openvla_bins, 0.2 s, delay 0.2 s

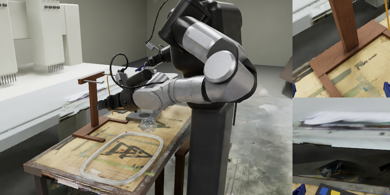R -44 -153 1432, -91 37 20, 17 -12 98, 89. L -142 42 1014, -57 17 81, 82 3 57, 96. Camera 497, 0 -95 -30

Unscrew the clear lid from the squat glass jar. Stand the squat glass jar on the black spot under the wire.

127 124 119 122 123 122 218 137 129 127 130 138 131 236
